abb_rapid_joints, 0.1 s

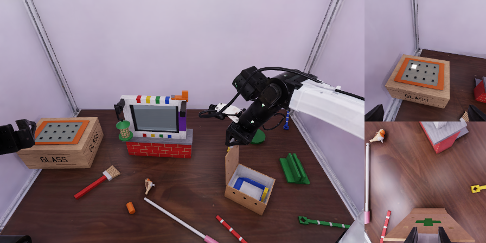R joints 36 96 93 -65 -10 -22, 297 -154 213, 22 36 -91, 86 -52 0, 24. L joints -1 33 50 -38 -11 -6, 238 430 311, 92 18 -35, 20 -98 3, 94. Camera -158 -20 663, 77 2 -64, 2 -100 -1
T_ROB_R: MoveAbsJ [35.6,95.5,92.7,-64.6,-9.6,-21.8], vmax, fine, tool0;
T_ROB_R: g_MoveTo 24.3;
T_ROB_L: MoveAbsJ [-0.6,33.1,50.2,-38.3,-10.8,-6.1], vmax, fine, tool0;
T_ROB_L: g_MoveTo 93.8;

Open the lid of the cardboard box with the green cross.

T_ROB_R: MoveAbsJ [36.2,98.3,94.0,-63.5,-9.1,-21.3], vmax, fine, tool0;
T_ROB_R: g_MoveTo 44.1;
